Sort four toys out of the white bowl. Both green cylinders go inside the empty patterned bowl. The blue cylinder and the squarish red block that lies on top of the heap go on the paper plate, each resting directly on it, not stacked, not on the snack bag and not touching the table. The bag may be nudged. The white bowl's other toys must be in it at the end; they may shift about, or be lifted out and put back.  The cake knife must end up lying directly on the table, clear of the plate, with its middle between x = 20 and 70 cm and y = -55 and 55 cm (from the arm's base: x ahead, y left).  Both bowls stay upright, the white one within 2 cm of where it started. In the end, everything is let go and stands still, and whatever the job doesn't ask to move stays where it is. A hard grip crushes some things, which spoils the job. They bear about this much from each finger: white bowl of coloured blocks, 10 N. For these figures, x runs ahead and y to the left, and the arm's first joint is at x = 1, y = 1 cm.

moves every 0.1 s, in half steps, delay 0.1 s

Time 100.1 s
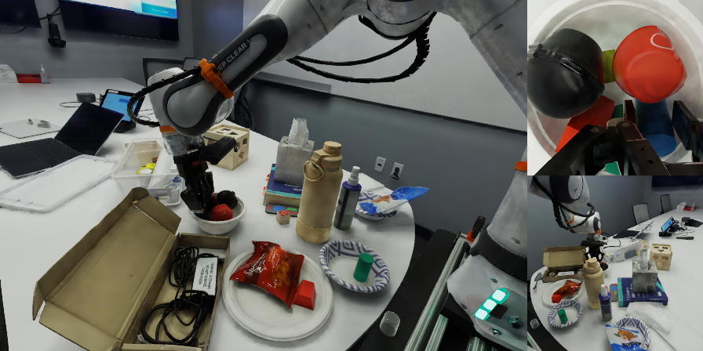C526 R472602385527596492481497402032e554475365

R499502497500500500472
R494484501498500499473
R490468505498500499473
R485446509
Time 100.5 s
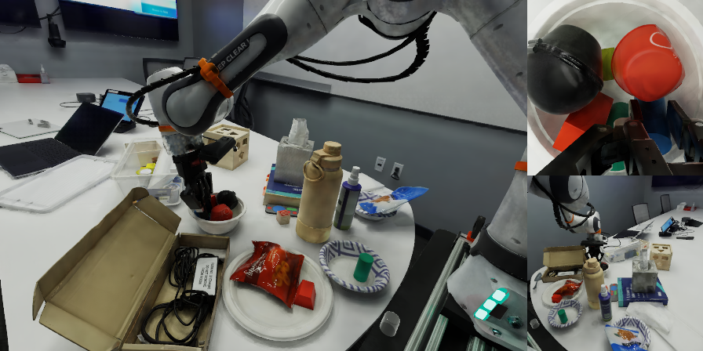C526 R470601385526596492481497402027e554475365

R486432508
R495402497
R504378486
R519374451499502509490
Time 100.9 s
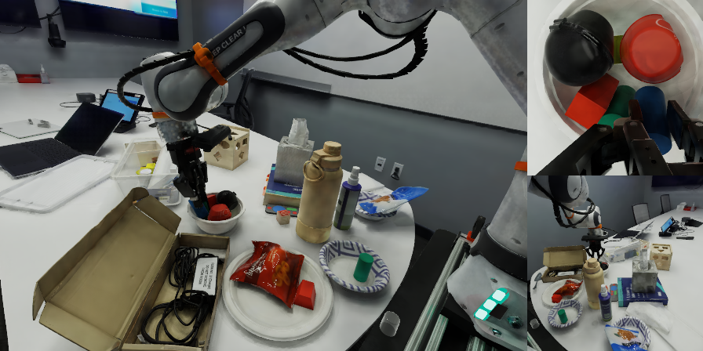C526 R467593388526596494480499402027e554474364

R533378417503508521490
R543414423504506517490
R553450446502506508490
R551478471
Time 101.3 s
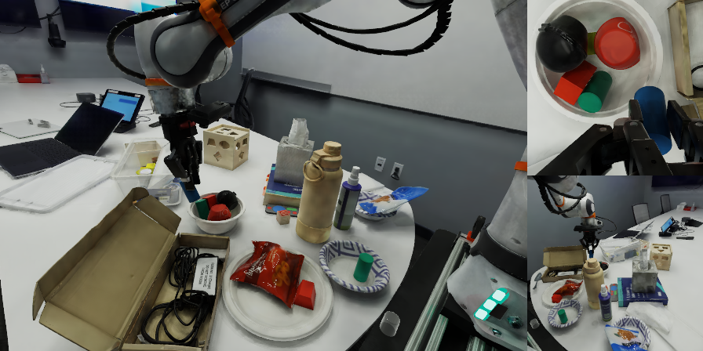C526 R465577380518598496479500402027e560463359

R539496486
R529502492494504501490
R524500491494502501490
R519496493
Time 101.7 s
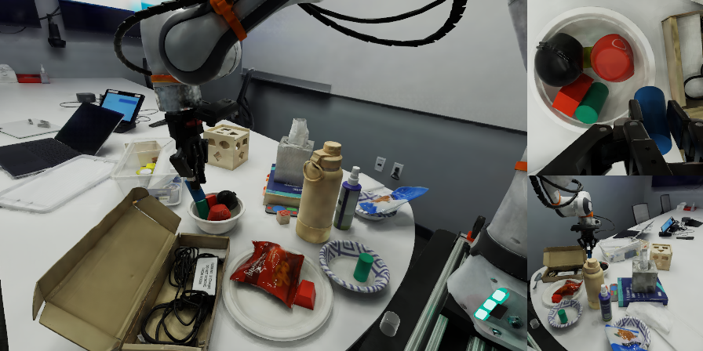C526 R469577379517598496477500403027e563459357

R512492491
R505492492
R501494494
hold
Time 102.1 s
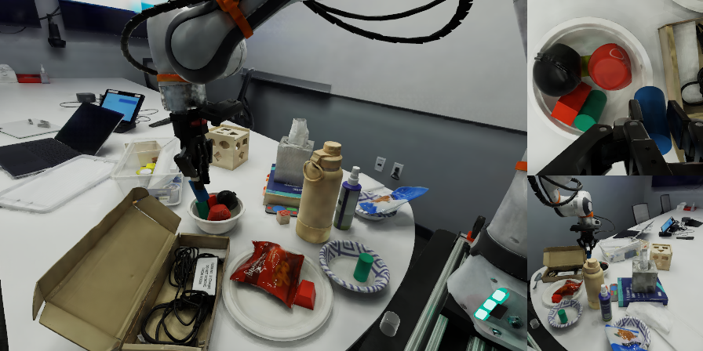C526 R471576377517598495476499403027e565457357

hold
R498504503
R498504503
R496504502
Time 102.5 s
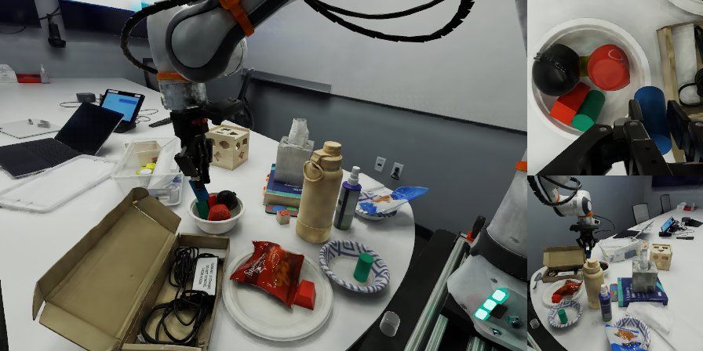C526 R471575377517598495477499403027e565457356

R496504502
R497504501
R496504500
R496504500
R496504500
R512506477502506504490
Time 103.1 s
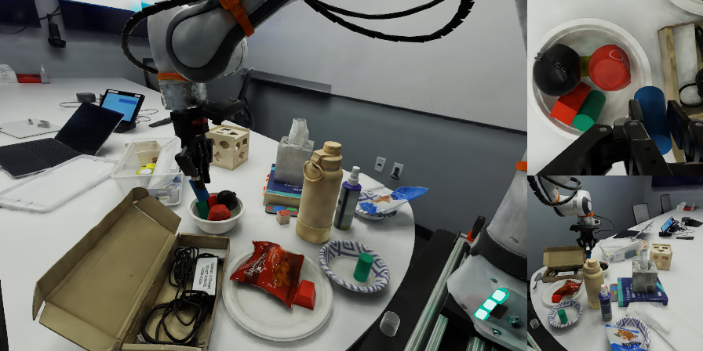C526 R471575377517598495478499403027e565457356

R530510452506510506490
R540508443506510506490
R556502429508514505490
R564494424510516506490
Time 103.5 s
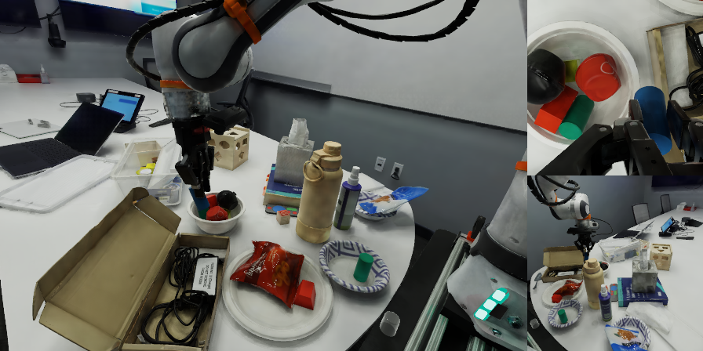C526 R472579372514599494475498403027e566455355

R568490424512516507490
R573490423514516508490
R577492421515518507490
R575492424515518507490
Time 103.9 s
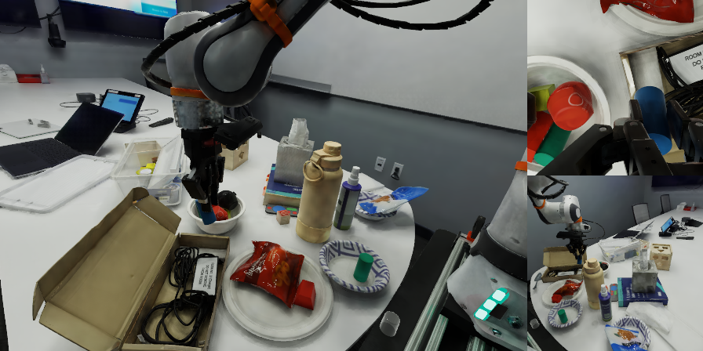C526 R479580361509599496470499405027e571449349

R575494424514518508490
R573494423514518508490
R573494428514518508490
R571494427514518508490
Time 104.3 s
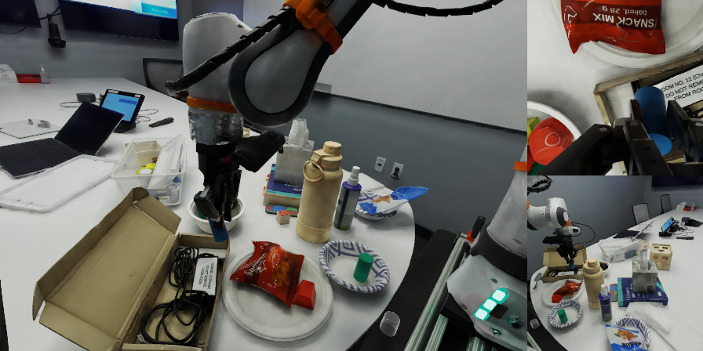C526 R487582349506600500463502407027e577444341

R571494427513518510490
R568494432513516510490
R568496432513516510490
R568500432514516511490
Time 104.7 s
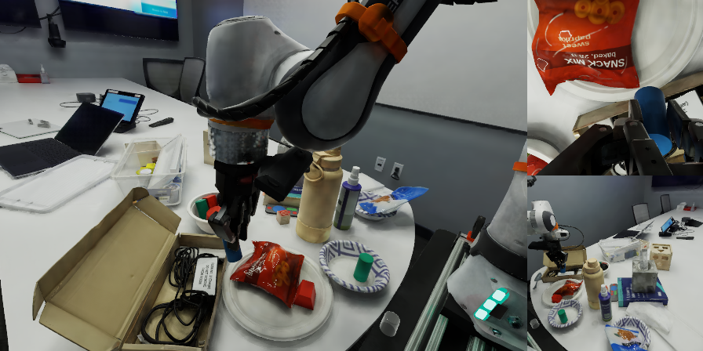C526 R495583336501600503456503410027e583440334

R566502435515516509490
R559524450515516509490
R553542464514516511490
R543554477513516510490
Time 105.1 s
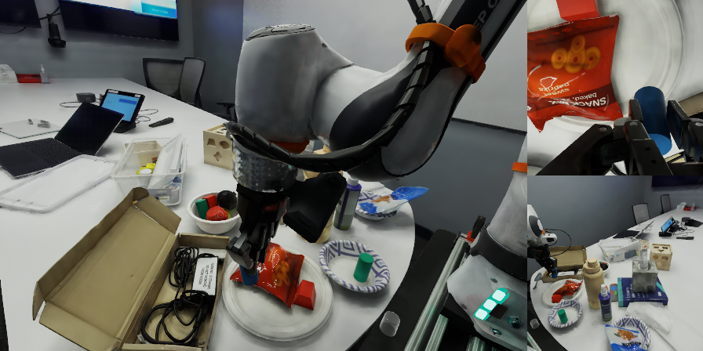C526 R504586326498600508450506414027e586439329

R530542486507512507490
R519544493504508505490
R507542500502506504490
R504544500
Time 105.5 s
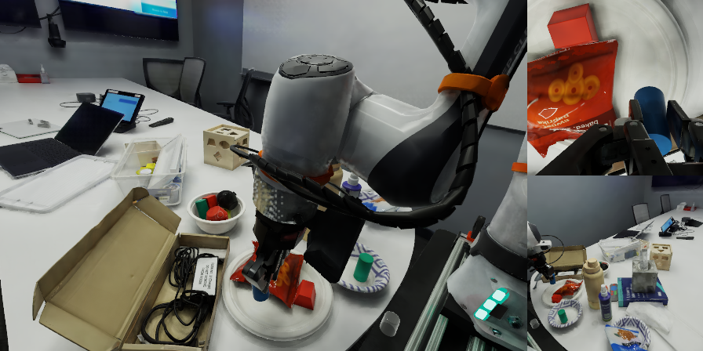C526 R508592324494599513446507416027e584439331

R504542500
R501538498
R497530498
R494526499
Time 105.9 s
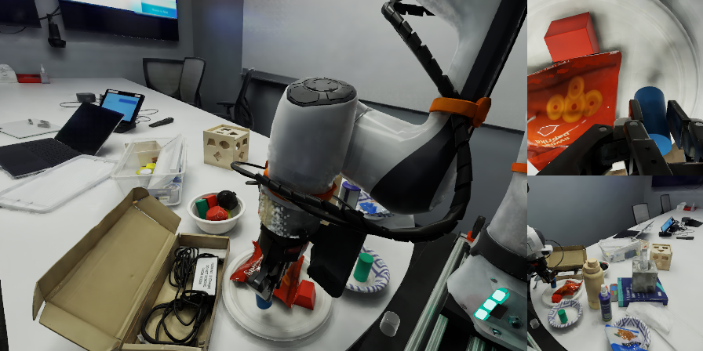C526 R510598324494599512445507417027e579442333

R493524500
R493524500
R493522500503504502490
R493518500
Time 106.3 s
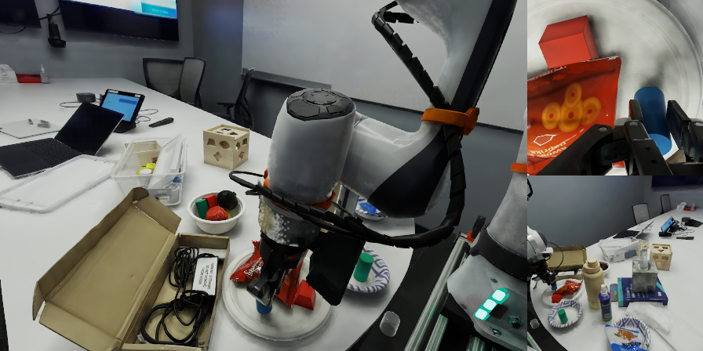C526 R510601324494599513445507417027e576443334

R493512500
R493506500
R492504502
R493504503
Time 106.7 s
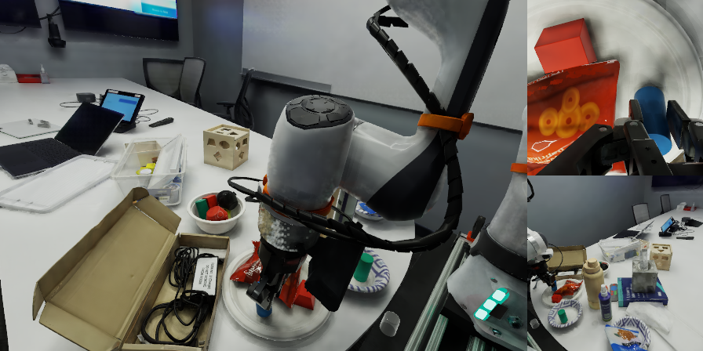C526 R510602324494599513444507418027e575444335

R493504503
R494504501
R496502500
hold
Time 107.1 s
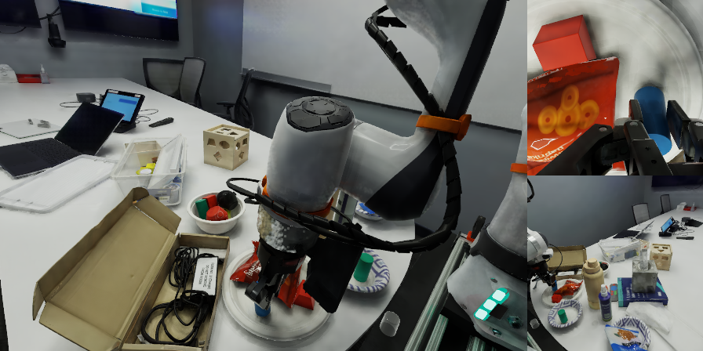C526 R510602324494599514443508418027e574444335

hold
hold
hold
hold
R502500501500500500520
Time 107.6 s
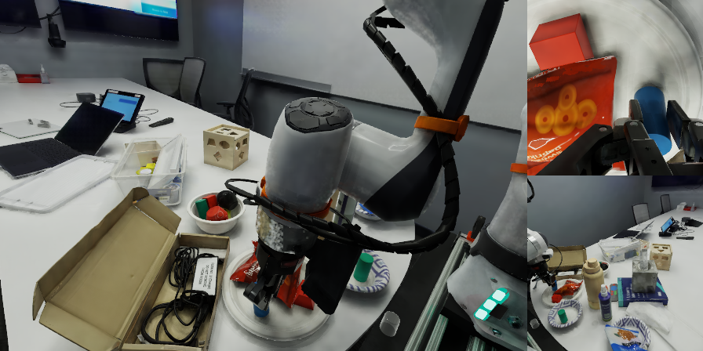C526 R509602324493599514443508418027e574444335

R502502501500500500520
R502502501500500500520
R502504501500500500513
R503504499500500500505
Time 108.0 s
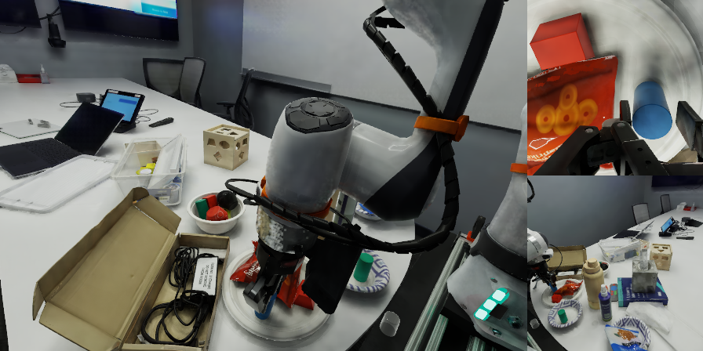C526 R509602324493599514443508418044e574444335

hold
hold
hold
R501456494
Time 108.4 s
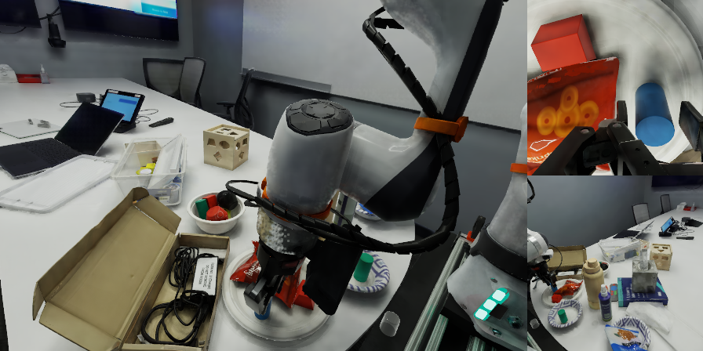C526 R510603324494599514443508418047e574444335

R503414492497502501500
R494378510498506503494
R492356540502508504494
R490386574507508504494
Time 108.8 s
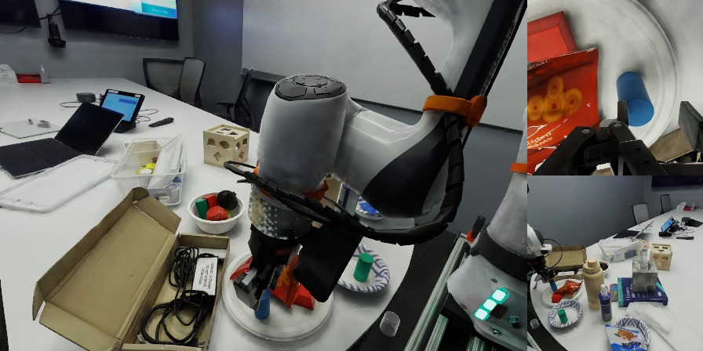C526 R506594321493599509440503420043e580441332

R485426589508506503500
R481464592504506500500
R490490569
R477500568498504496500
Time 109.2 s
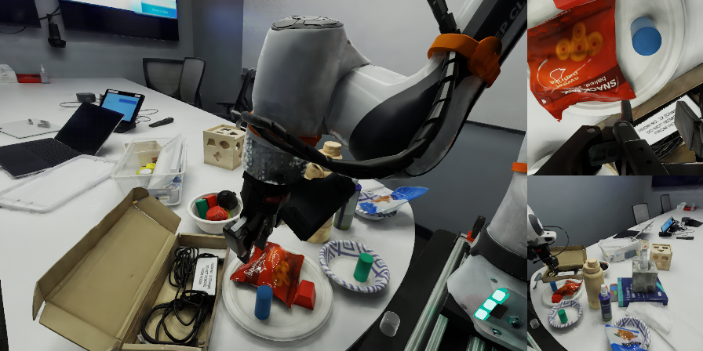C526 R501582332489599513436503423040e590437328

R465502568497506498500
R454504575497506498500
R462506561
R460508565497502498500
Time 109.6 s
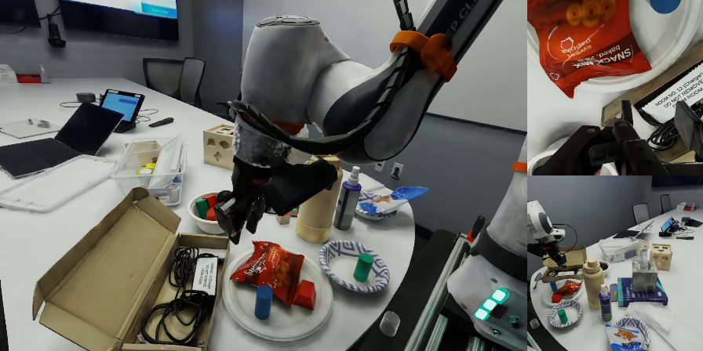C526 R495581342488598512432501426040e588438332

R456508567497504498500
R450506577497504498500
R459504562
R457506565498502496500
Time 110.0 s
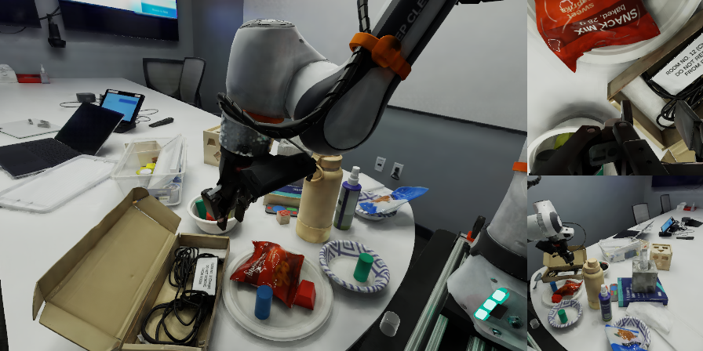C526 R488581353486598511429498430040e583441337

R456506567498504496500
R449504574497504498500
R460504560
R458504564497504498500
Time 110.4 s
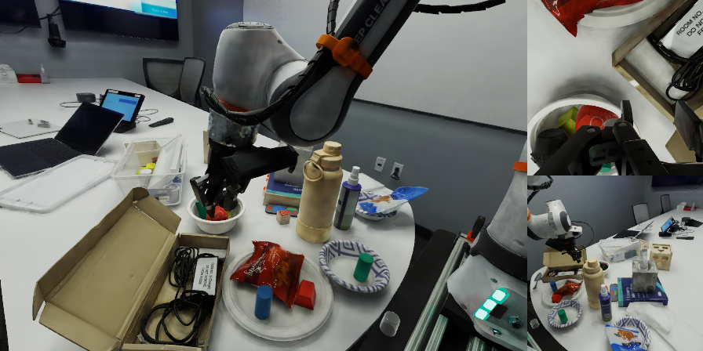C526 R481581361485598511427497432040e579443341

R456504564497504498500
R449502572497506498500
R460502557
R456504560495504497500
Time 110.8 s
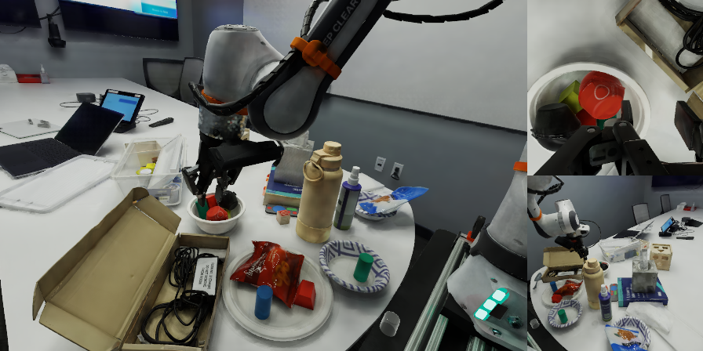C526 R475582371484598512424496435040e575446346

R454504563494504499500
R447502571494506499500
R458502556494504499500
R455504557494504499500
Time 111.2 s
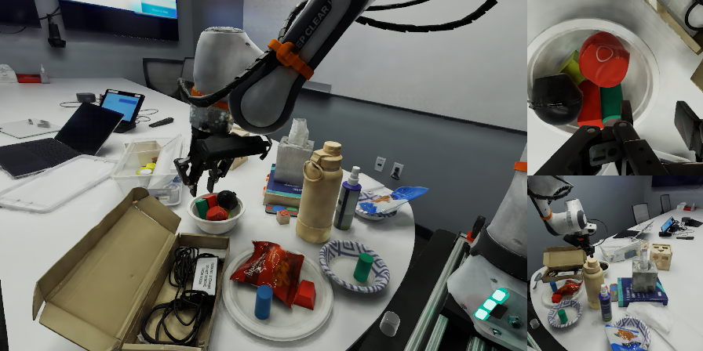C526 R468582381483598512422494438040e571450351

R451508559493504500500
R448508562493504500500
R456508553494502499500
R469522535492502497500
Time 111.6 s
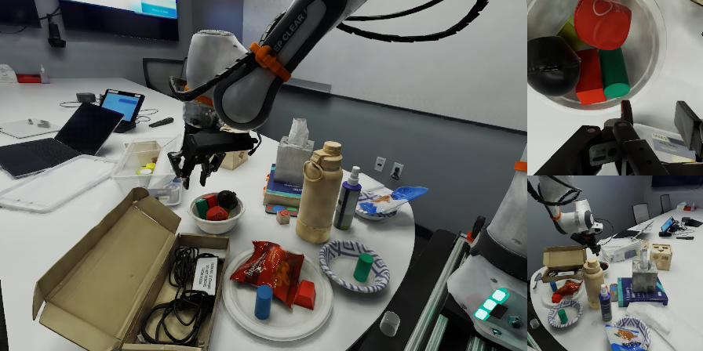C526 R461583390482598512419493441040e567455355

R480532518492502497500
R486536508492500497500
R489534503494500499500
R489526503
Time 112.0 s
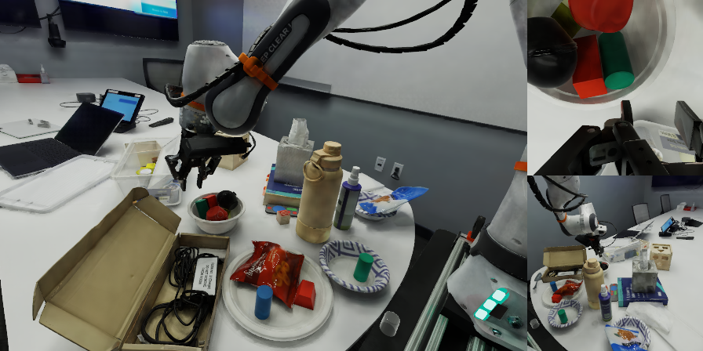C526 R459589394483598511418492443040e563460359

R487520502
R486514503
R485512502
R485512502498500503500
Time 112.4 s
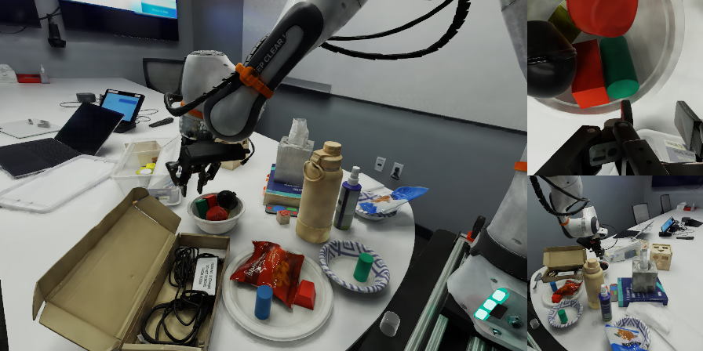C526 R459592394484598510418492443040e561462360

R487512502
R487506502
R488502500
R488496500
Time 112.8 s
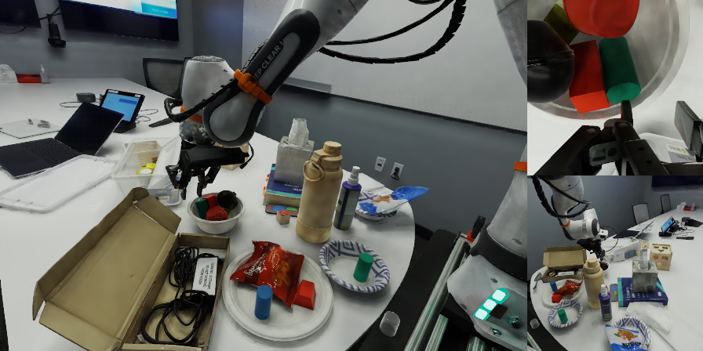C526 R458595395484598510418492444040e560464360

R489494498
R491494499
R492494497
R494494499
R495496497
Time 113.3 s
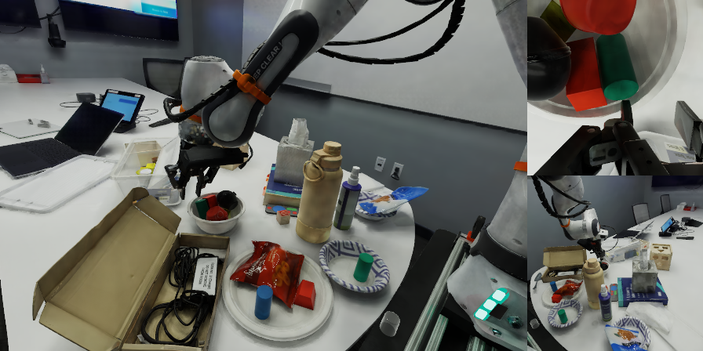C526 R457594395483598510418491444040e560464360

hold
hold
hold
hold
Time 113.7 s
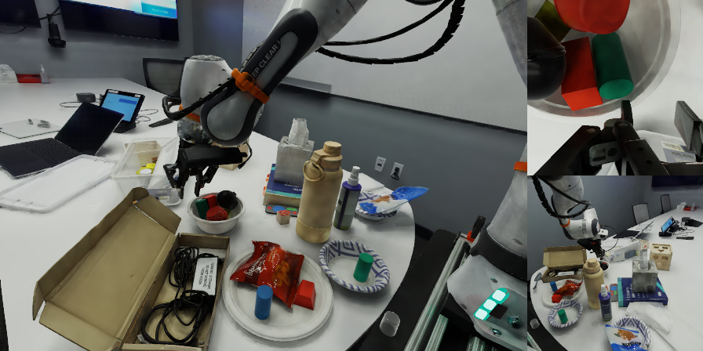C526 R457594395482598509418491444040e560464360

hold
hold
hold
hold
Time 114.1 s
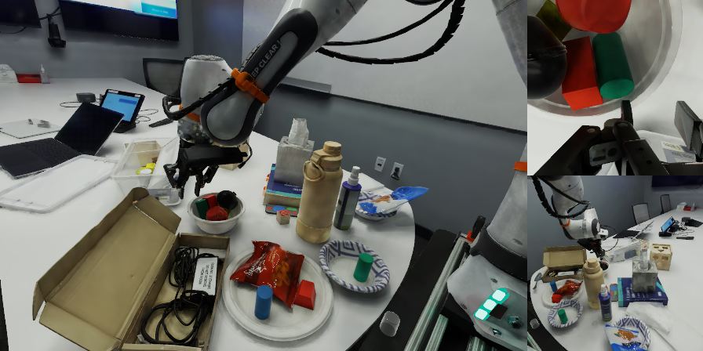C526 R457594395483598509418491444040e560464360

R502512501
R502526501
R500526500
R500520500
R503512495
R509502489
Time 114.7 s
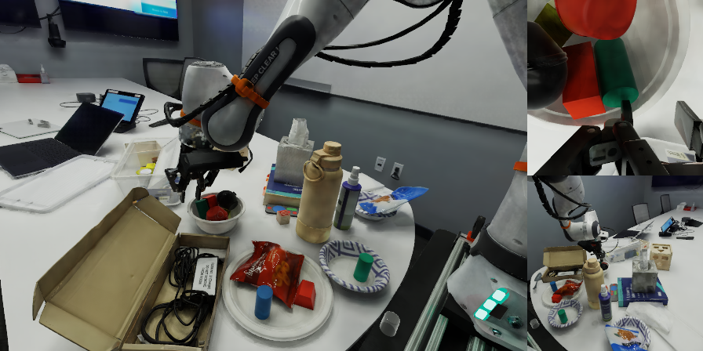C526 R457597395483598509418490444040e559465361

R515500483
R524500477
R532498475
R541498471
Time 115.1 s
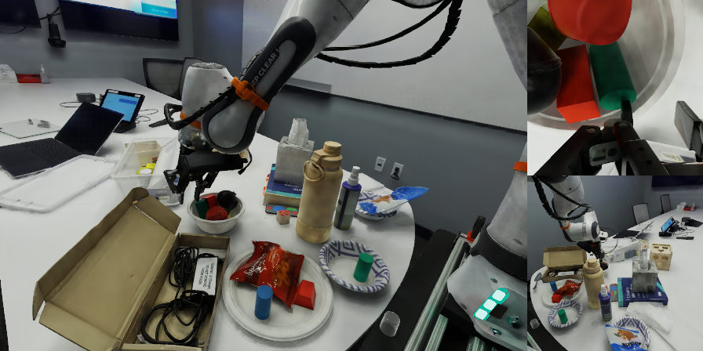C526 R457597393481598509419490443040e559465360

R542490474489502484500
R540482478479502473500
R537474483470500460500
R528466489465498457500
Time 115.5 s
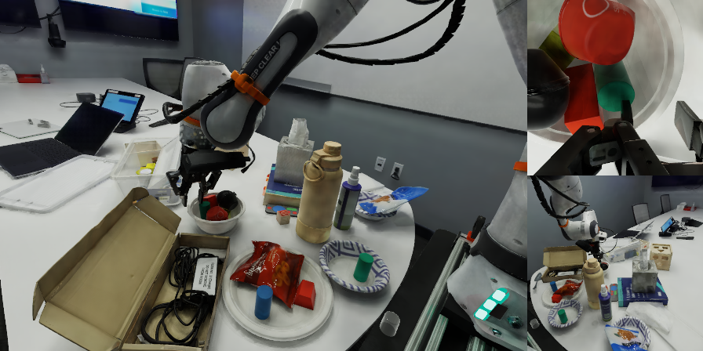C526 R461597390489599504418493444040e559464360

R522468499463498458500
R518480504461498457500
R520496510460500459500
R519506512460500459500
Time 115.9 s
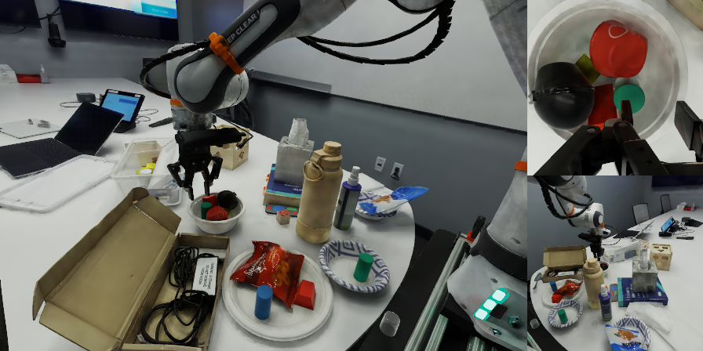C526 R466591390511599487418502443040e558468363

R508510510470500469500
R500514507479502480500
R498516503486502489500
R500514500491502492500
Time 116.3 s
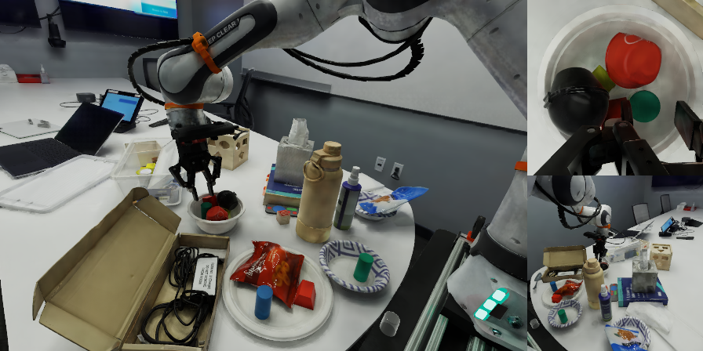C526 R468594391524594474419506442040e553479368

R503510499493502493500
R504508500494502491500
R507504500494502491500
R507500500495502492500
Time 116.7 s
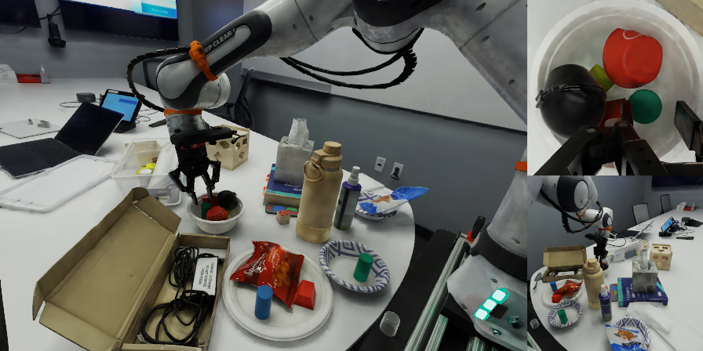C526 R468596391526593473419505442040e552482369

R506496499496502495500
R506492499496502495500
R506490499
R506490499
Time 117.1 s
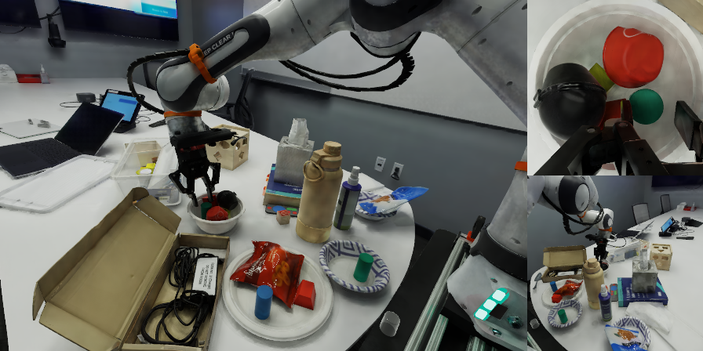C526 R468597391526592472419505442040e551484369

R507490497497502493500
R506494499
R503496502
hold
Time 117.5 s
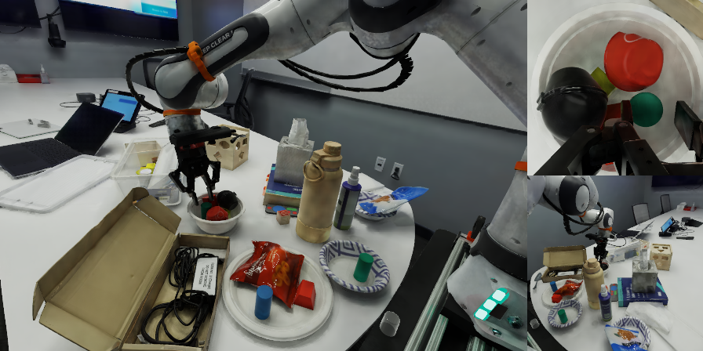C526 R468596391528591471419506442040e551484369

hold
hold
hold
hold
